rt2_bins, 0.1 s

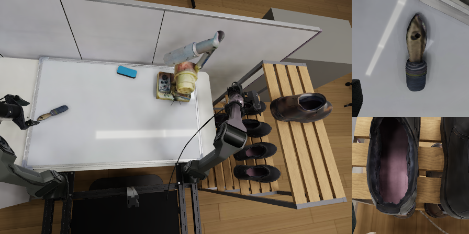R 327 -609 185, 3 -62 -78, -100 -6 1, 94. L 310 422 106, 19 -33 -92, 89 46 1, 95. Camera 2 7 1057, 27 -25 -93, -9 -97 24

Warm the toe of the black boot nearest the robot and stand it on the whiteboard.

0 107 129 129 129 127 128 15 128 128 128 128 128 128 16
